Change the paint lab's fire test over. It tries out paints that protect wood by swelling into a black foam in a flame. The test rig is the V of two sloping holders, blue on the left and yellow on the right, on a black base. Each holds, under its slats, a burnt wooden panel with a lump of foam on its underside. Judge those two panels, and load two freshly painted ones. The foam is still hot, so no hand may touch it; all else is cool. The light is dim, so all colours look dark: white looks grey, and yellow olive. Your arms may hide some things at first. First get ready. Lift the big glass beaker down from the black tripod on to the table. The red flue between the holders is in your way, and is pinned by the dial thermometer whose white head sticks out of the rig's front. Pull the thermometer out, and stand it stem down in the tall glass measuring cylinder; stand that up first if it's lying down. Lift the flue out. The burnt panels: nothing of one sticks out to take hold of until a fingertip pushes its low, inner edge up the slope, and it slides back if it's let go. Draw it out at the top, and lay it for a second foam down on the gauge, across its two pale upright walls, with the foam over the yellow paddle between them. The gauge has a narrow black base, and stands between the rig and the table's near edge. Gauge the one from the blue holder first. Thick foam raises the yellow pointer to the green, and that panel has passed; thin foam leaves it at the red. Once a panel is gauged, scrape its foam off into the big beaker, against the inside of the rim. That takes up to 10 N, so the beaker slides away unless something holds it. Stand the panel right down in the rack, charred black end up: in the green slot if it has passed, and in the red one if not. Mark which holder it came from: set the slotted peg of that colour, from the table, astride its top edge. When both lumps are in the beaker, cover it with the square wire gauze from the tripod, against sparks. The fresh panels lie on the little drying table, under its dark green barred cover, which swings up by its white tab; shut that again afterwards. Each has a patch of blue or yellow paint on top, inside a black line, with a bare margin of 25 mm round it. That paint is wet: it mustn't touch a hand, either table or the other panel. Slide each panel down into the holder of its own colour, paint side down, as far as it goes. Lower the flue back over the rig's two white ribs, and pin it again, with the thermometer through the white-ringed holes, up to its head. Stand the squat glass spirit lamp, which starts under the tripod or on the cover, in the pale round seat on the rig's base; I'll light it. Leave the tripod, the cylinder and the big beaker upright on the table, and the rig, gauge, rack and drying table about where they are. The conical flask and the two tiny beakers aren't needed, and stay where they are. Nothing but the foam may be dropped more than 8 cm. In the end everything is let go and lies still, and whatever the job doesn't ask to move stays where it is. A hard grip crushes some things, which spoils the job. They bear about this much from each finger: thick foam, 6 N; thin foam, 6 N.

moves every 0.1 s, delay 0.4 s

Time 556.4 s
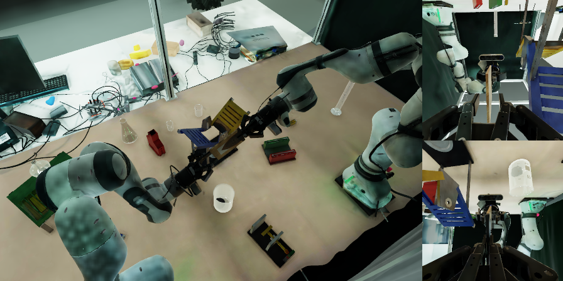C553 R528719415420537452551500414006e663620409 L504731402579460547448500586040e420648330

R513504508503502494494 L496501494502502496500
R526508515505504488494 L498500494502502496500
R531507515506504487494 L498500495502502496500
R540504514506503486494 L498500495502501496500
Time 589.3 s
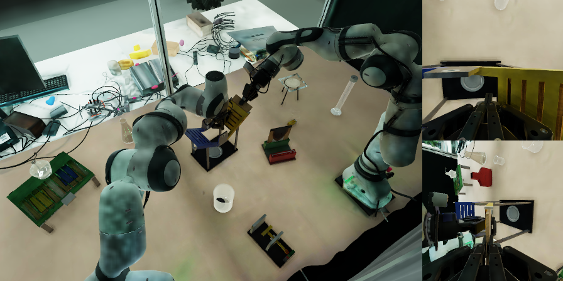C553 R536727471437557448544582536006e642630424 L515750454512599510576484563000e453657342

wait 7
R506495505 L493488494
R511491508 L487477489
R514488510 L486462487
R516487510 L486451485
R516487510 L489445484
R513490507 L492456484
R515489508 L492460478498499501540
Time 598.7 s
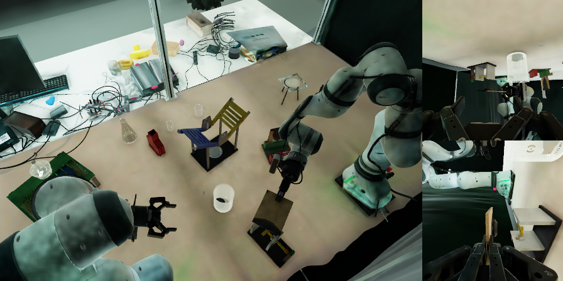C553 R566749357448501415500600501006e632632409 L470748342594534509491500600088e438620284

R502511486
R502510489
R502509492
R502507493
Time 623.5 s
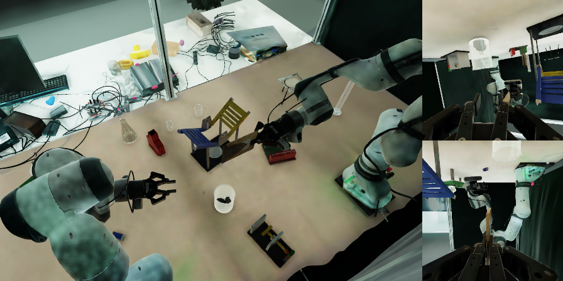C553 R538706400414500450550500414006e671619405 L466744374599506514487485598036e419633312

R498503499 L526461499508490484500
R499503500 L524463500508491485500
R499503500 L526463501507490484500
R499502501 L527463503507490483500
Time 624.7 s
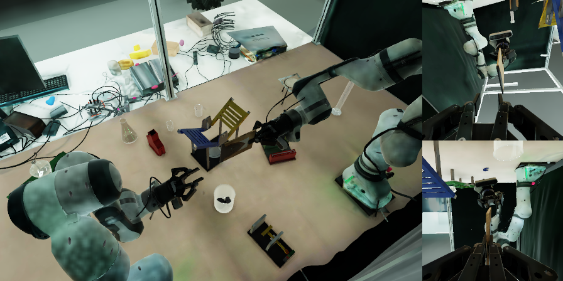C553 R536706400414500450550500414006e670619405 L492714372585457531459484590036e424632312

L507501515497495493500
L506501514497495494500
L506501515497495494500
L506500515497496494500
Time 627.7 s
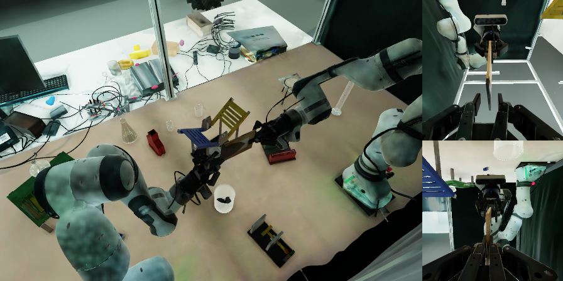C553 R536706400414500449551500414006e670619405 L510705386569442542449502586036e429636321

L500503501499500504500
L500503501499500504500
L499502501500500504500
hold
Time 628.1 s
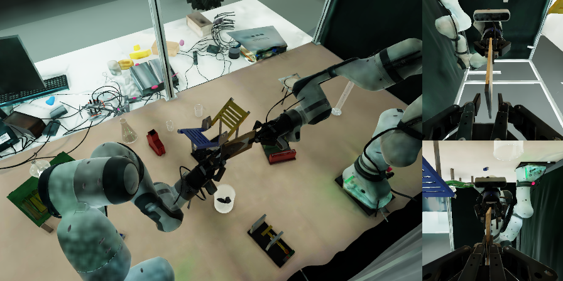C553 R536706400414500449551500414006e670619405 L515702388570442541450501587036e432635320

L498500499500500501464
L498500499500500500464
L498501498499500500467
L499502498499500500478
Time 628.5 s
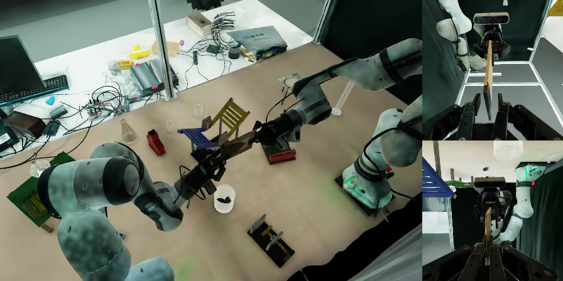C553 R536706400414500449551500414006e670619405 L515703388572444541450500587036e432634319

L499501498499500500488
L499501498500500500495
L499501498500500500495
L499501499500499500495
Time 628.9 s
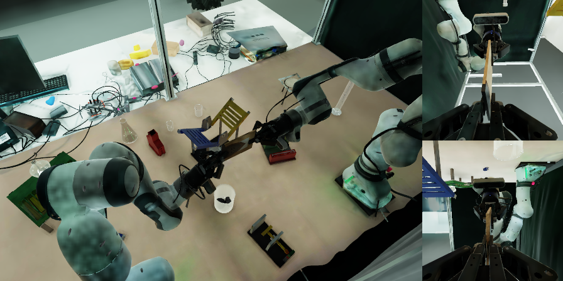C553 R536706400414500449551500414006e670619405 L515703389572444541450500587009e433633318

L499501499
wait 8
R500500500500500500534
R500500500500500500534
R500500500500500500533
R500500500500500500524 L501497501
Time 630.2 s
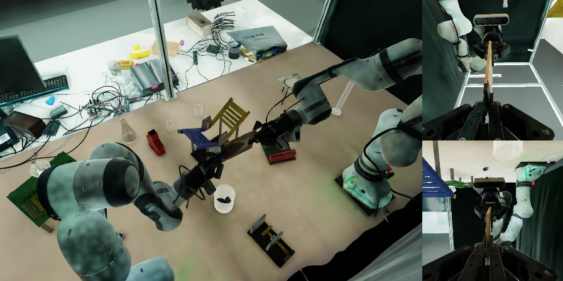C553 R536706400414500449551500414006e670619405 L515703388572445542450500587006e433633318

R500500499500500500515 L503496501
R500500499500500500506 L503496501
L503496501
L503496501
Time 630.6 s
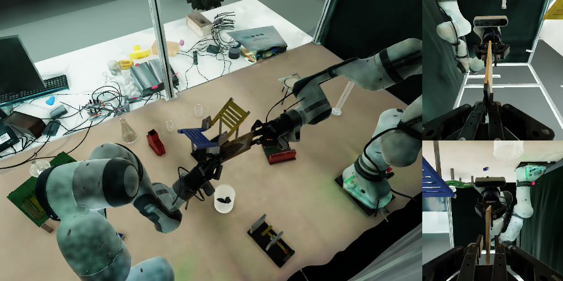C553 R536706400414500449551500414029e670619405 L514704388572445543449501586005e432633317

L503496501
L503497501
L503498500
hold
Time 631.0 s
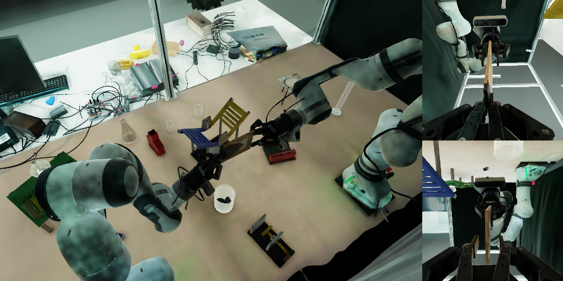C553 R536706400414500449551500414040e670619405 L514704388572445543449500586005e433633317

hold
hold
hold
R513500507
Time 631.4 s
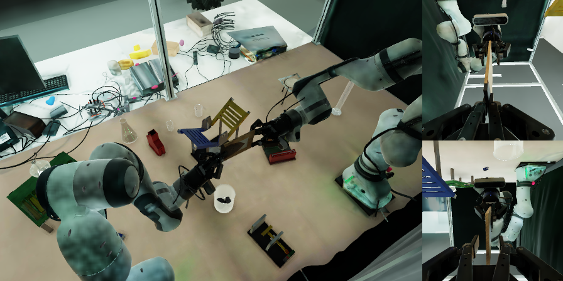C553 R536706400414500449551500414040e670619405 L514703388572445542449499586005e433633317

R526500515
R538500522
R534498520
R537495520503499503500
R539494519506498505500
R534494517507497505500
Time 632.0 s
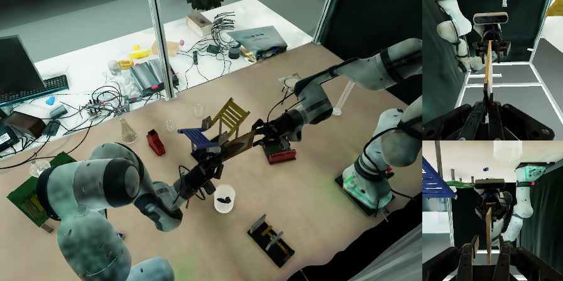C553 R539707402414500450550500414040e671619405 L515703388572445542450499586005e433633317

R536494519511497509500
R537493519515497512500
R537493519517497513500 L513499506498502505495
R536494519517497513500 L528498511496503511495
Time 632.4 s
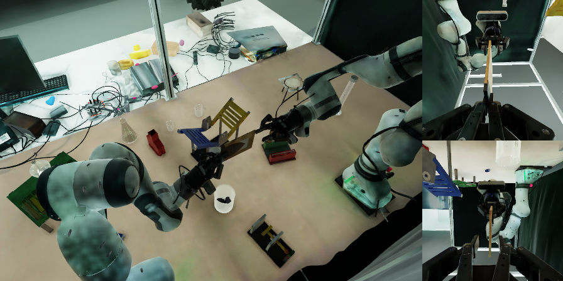C553 R549706408414499449551504414040e677618404 L515703388572445542450499586005e433633317

R532494516515497512500 L537497514495503515495
R530494515514497511500 L544494515494504519495
R530495516514497511500 L547492515494505521495
R529496516514498509500 L544492513495504521495
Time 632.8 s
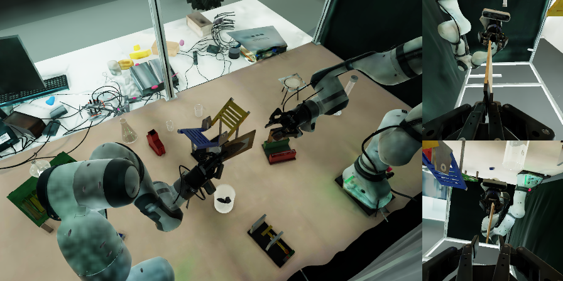C553 R559705413415497447551522417040e682619404 L516703389573445542450500587005e434632316

R530497517514498508500 L543492514495504521495
R531497517514498507500 L542493515494504522495
R530497516513498506500 L539495516494503520495
R531498517514499504500 L539496519494502521495
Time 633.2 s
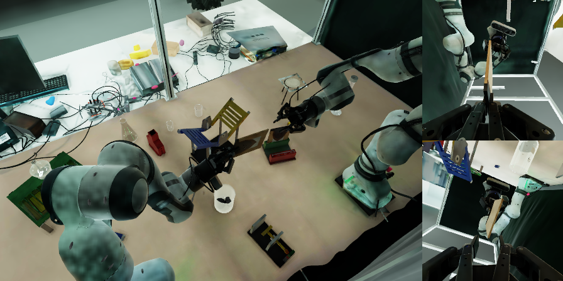C553 R568703418417495444550540423040e684619404 L528702393581459542454498589005e441628310

R533499517515499502500 L539499521494502521495
R531499516513499501500 L535501521494501519495
R532500517513500499500 L535505523494502519495
R534501517514500497500 L534511525494503521495
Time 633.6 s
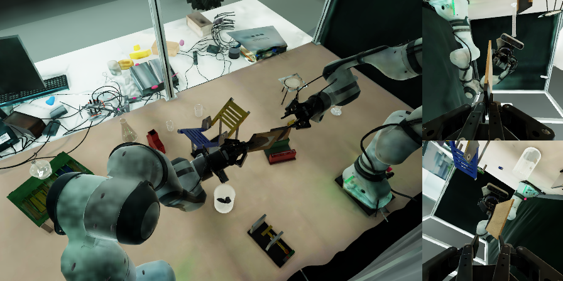C553 R576703422419496442548553430040e687619403 L542700397589477538459494591005e448624300

R532503515513501497500 L530513526494503519495
R533504517514502494500 L529517531494502519495
R533507517514503492500 L529523536493502519495
R532508517513503491500 L527526536493502518495
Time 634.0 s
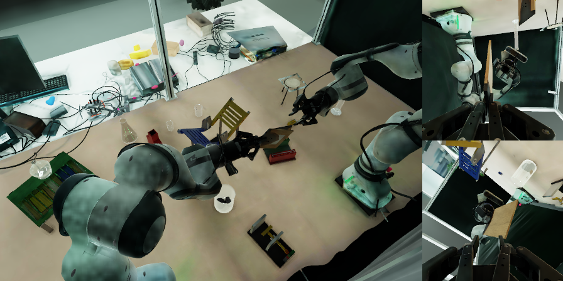C553 R584703425420502440548562438040e692620399 L554700401593496537463493592005e452623298

R532507518512504489500 L527529540493502517495
R533508519512505487500 L526533543493501517495
R533509519512505485500e512515454 L525535545493500517495
R534509519512506484500e509517452 L524537547493500517495
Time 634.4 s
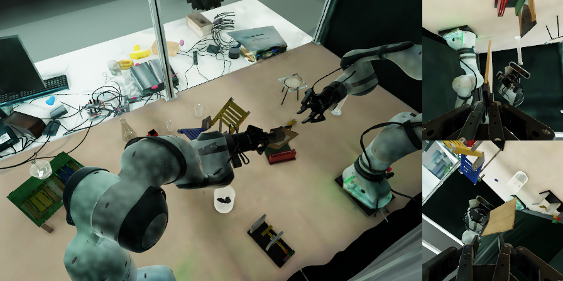C553 R593704429420512441550568447040e697622391 L563703406593516533468492594005e453625302

R534510519513506483500 L523537549494500517495
R534511519513507483500 L522538550494499517495
R524508515510506487500 L515528541496498512495
R524508515510506487500 L516528541497498512495
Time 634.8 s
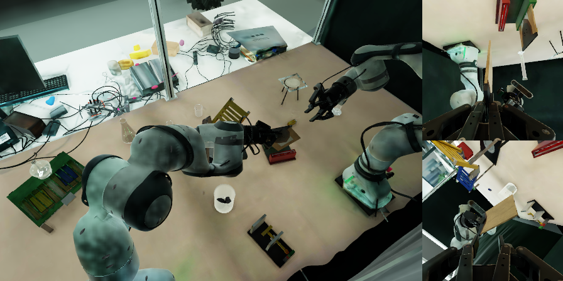C553 R602706432421526444556569453040e701625382 L571710414590534527473494596005e455631314

R526510516510506485500 L517529541497498513495
R531512518511507483500 L519531545496499516495
R524509516509506487500e491512471 L516524536498499512495
R525508517510506487500e489513470 L518525537497500512495
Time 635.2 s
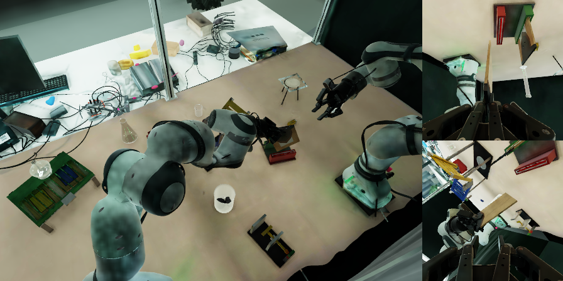C553 R611708435424541450563566458040e702629371 L578720422584549521477498597005e462639324

R527509518511506486500 L518528538496500513495
R532510519512506484500 L520531543495501515495
R525506516509506487500 L516525537498501512495
R531506519511507485500 L511518530500500507495
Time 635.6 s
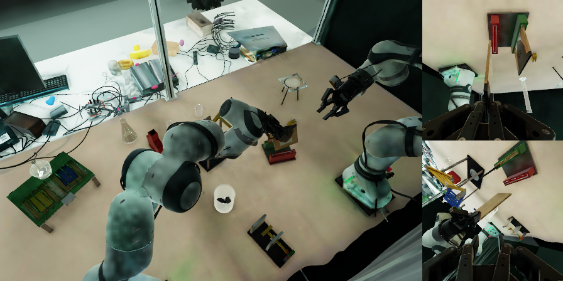C553 R618711438428553456569562462040e701632363 L583727430577561519477499597005e470647328

R537509521514507482500 L505511522502499504495
R532508519512507485500 L500507517502499503495
R533507521513507485500 L497504514502500503495
R533507520513507485500e481518473 L496502512502500502495
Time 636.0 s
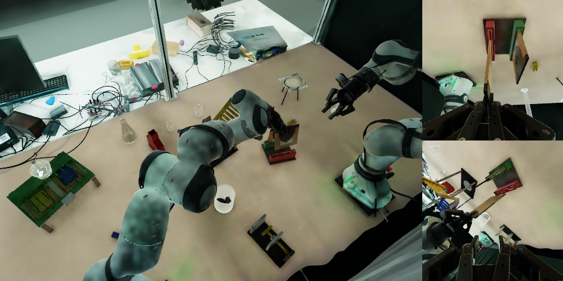C553 R625713440433564462574557465040e698635356 L588733436569571514478502598005e479656332

R533508520513507485500e480517475 L496502509
R525505517510506488500 L498503506
R523504516509506489500 L499503502
R521504515509505490500
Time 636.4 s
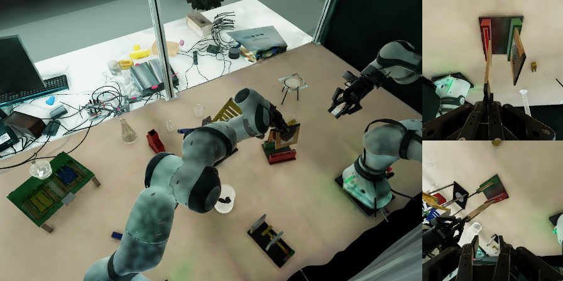C553 R634716444441575471580550468040e695639350 L590735439568572514478502598005e481660334

R520504515508505491500
R518503515508504491500
R517502514507504492500
R516501514507504492500
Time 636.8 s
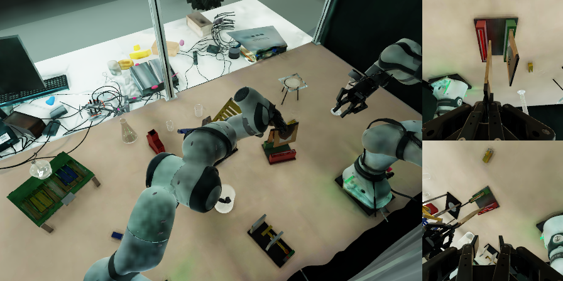C553 R640718446448583479584545469040e690643344 L589735441568572515478500598005e481662335

R516501513507504493500e487507491
R516501513507504493500e486507491
R514501513506504494500
R511500512505503495500
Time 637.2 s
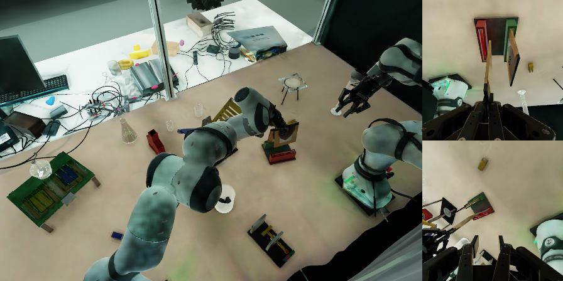C553 R644719448453587483586541470040e688645342 L589735441568572515478500598005e481662335

R509499511505502496500
R508499510504502497500
R507498510504502497500
R507498510504502497500
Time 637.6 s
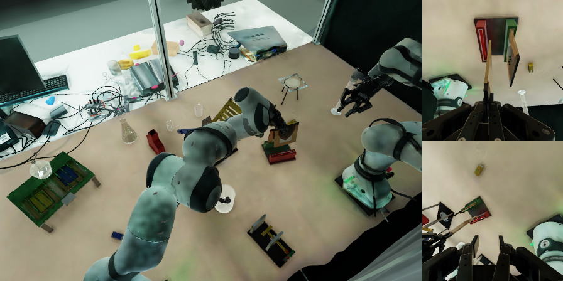C553 R647720449456589486587538469040e686646340 L589735441568572515478500598005e481662335

R506498508503501497500
R504498505
R502498503
R501498501
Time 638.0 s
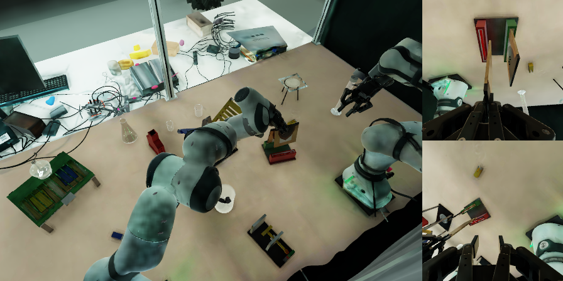C553 R647720449457589488587538469040e685646340 L589735441568572515478500598005e481662335

R500498501
hold
R500498500
hold
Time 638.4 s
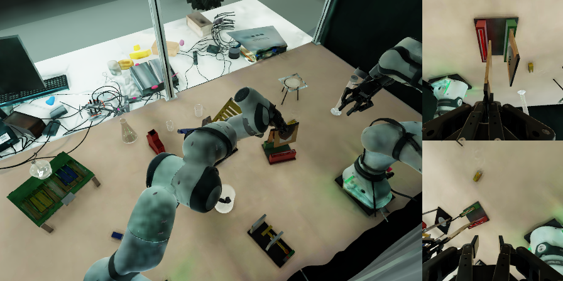C553 R649720451459591491588537470040e685647339 L589735441568572515478500598005e481662335

hold
hold
hold
hold
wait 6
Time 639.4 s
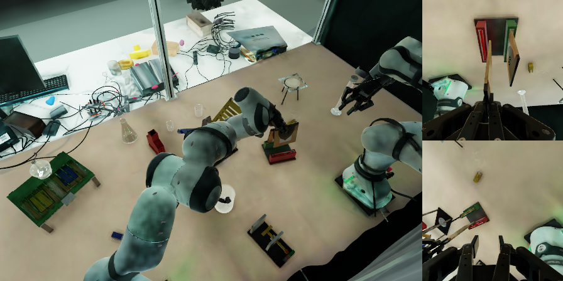C553 R649719451459591491588537469040e685647339 L589735441568572515478500598005e481661334

L502505494
L504509488
L506513481
L507514477
L505509482
L503504489
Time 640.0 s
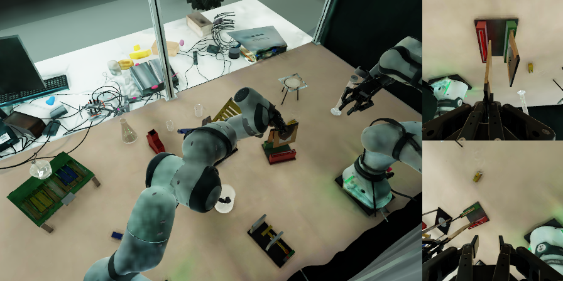C553 R649719451459591491588537469040e685647339 L589736440567572515478500597005e481661334

L501500495
L501498498
L501498499
L501498499
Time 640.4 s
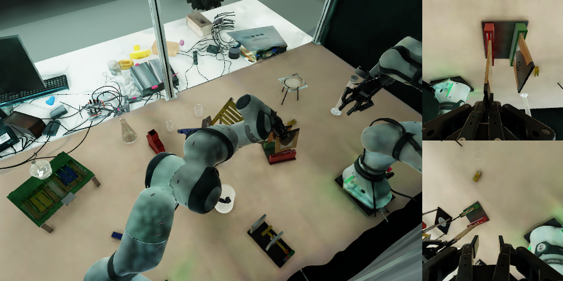C553 R649719451459591490588536469040e684647340 L590740435567572515477502597005e481659333

L501502500
L501505500
L501508500
L502510501
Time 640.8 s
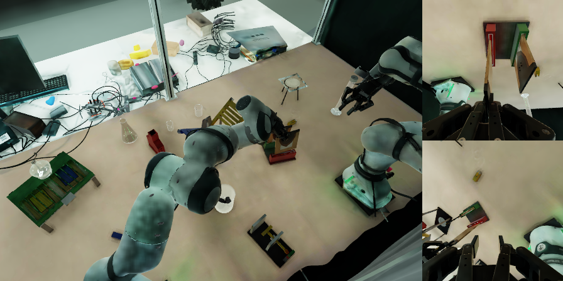C553 R649719451459591490588536469040e684646340 L590740434567572515477501597005e481658333

L502510501
L503511502
L503512503
L504512503
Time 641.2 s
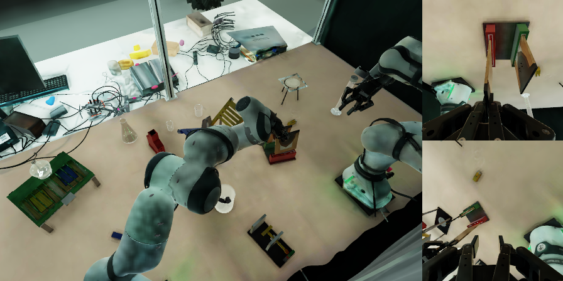C553 R649719451459591490588536469040e684646340 L590741434567572515478500598005e481658333

L504510504
L505508504
L499507503
L493507501
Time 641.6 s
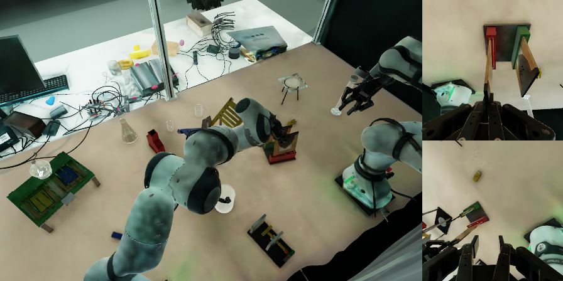C553 R649719451459591490588536469040e684646340 L589743433567573515478500598005e481658333

L493506501
L495505500
L498502500
L498502500
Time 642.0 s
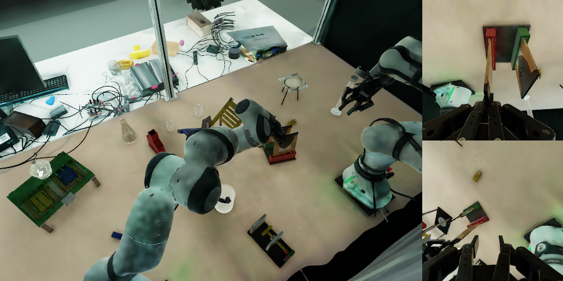C553 R649719451459591490588536469040e684646340 L589744434567572515478500598005e481658333

L500503500499500503495
L502503501499500504495
L505504501498500506495
L506505502498500508495
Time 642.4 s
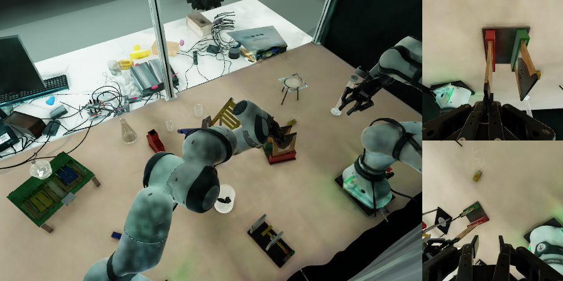C553 R649719451459591490588536469040e684646340 L588745434568572515478500598005e480658333

L508505503497500509495
L509506505497500509495
L510507506497500508495
L511507507497500508495
L511508507497500508495
L511508507497500509495
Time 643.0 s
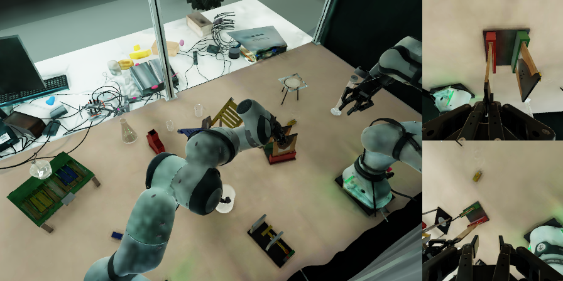C553 R649719451459591490588536469040e685646340 L589745433564575515478499598005e482659332

L510508506497499507495
L508507506498499505495
L506509505498499504495
L505511504499500503495
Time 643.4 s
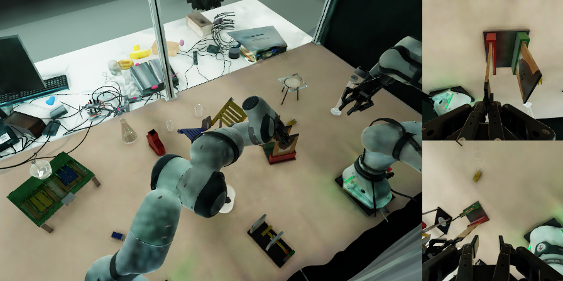C553 R649719451459591490588536469040e685646340 L590746433560579514478499598005e485661332

L504512504499500503495
L505509504499500503495
L505506505499500503495
L505504505
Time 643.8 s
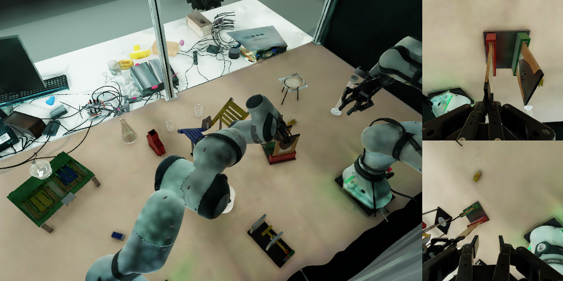C553 R649719451459591490588536469040e685646340 L592747434557581513478500598005e487664332

L505503504
L504503504
L504503504
L504501504
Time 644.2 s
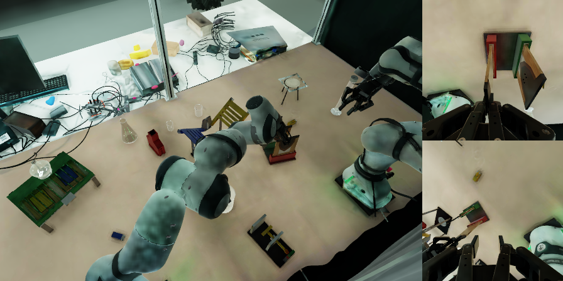C553 R649719451459591490588536469040e685646340 L592749434557581512478501598005e487665333

L504499504
L503497504
L502495504
L500495503
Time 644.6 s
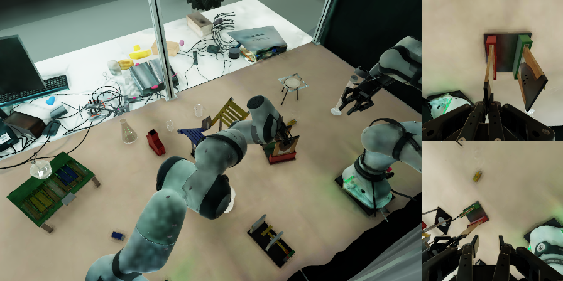C553 R649719451459591490588536469040e685646340 L592750434556582512478501598005e488666333

L500496503
L500497502
L500497502
L500497502
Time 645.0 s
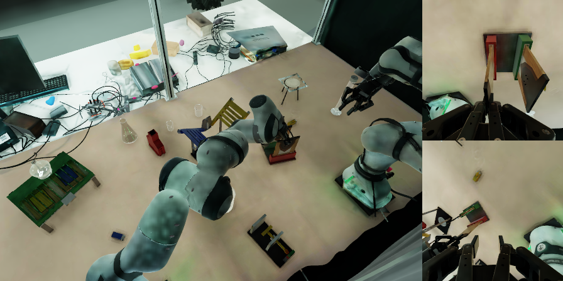C553 R649719451459591490588536469040e685646340 L593751434555583511478501598005e489668333

L500498501
hold
hold
hold
L499505500
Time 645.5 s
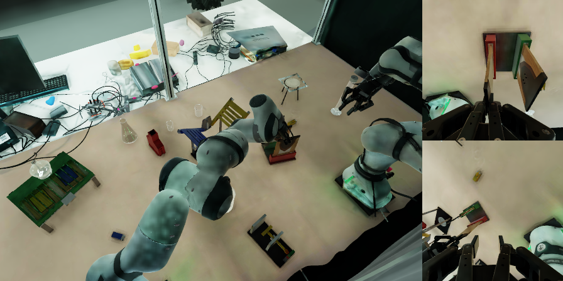C553 R649719451459591490588536469040e685646340 L593750435555583511478501598005e489668333

L499511500501500498495
L498517500
L498522500
L498520498
L498514497
L499508497500501497529
L499504496500501497529
L499503496500501498527
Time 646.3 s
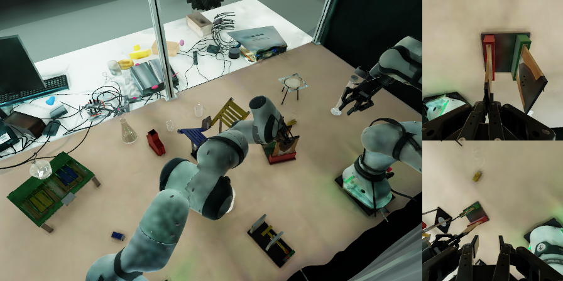C553 R649719451459591490588536469040e685646340 L593753436555583513477500597005e489669334

L499504494500501498517
L500504493499501499507
L499503494
L499500495
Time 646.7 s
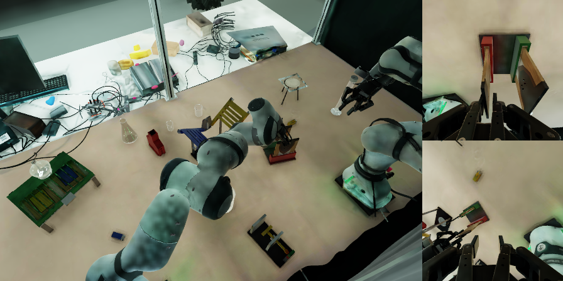C553 R649719451459591490588536469040e685647340 L592754436556582513477500597022e489670334

L499498498
L498497498
L498497499
L498497499
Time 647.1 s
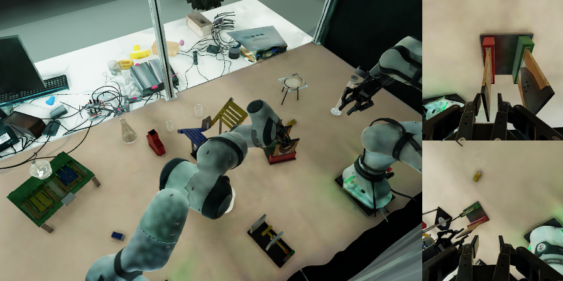C553 R649719451459591490588536469040e685647340 L593756435557581512478500598034e489670334

L499498499
hold
hold
L497479499
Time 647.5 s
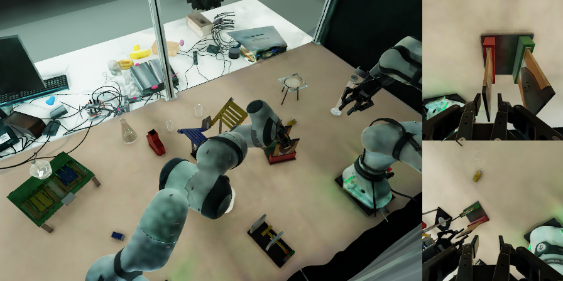C553 R649719451459591490588536469040e685647340 L593756435557581512478501598034e489670334

L495456499
L480444493501501500516
L464443487500502501516
L452457481500503502513
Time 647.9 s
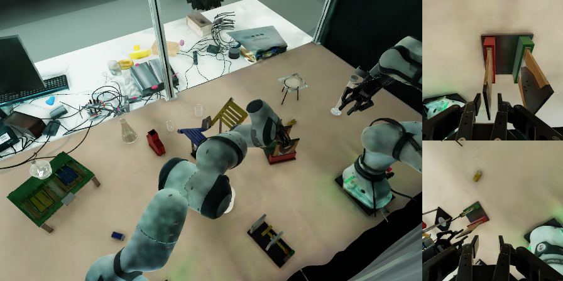C553 R649719451459591490588536469040e685647340 L592755435557581512478500598034e488668334

L447470477499504502500
L448479474499505502500
L462489477499504502500
L464489477499504501500
